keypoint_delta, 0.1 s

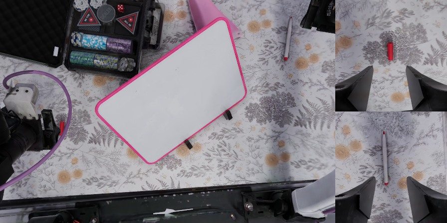R 371 639 276, 8 88 48, 99 0 -17, 50. L -324 654 2, 4 88 48, 100 0 -7, 50. Camera 754, -1 100 7, 100 1 0

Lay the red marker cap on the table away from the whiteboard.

done
